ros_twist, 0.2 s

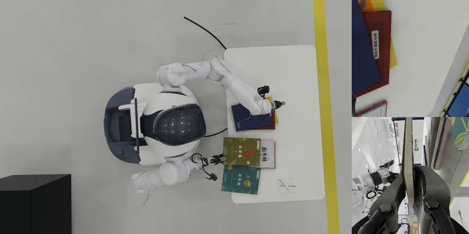R 314 -216 59, 99 14 2, 2 2 -100, 7. L 614 99 114, 58 10 -81, 79 14 59, 125. Camera 2 -28 2010, 1 4 -100, 100 -3 1

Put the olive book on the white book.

right_twist: {linear: {x: -0.005, y: 0.002, z: -0.059}, angular: {x: 0.00, y: -0.01, z: -0.03}}
right_gripper: {position: 0.000}
left_twist: {linear: {x: 0.000, y: 0.000, z: 0.000}, angular: {x: 0.00, y: 0.00, z: 0.00}}
left_gripper: {position: 0.126}
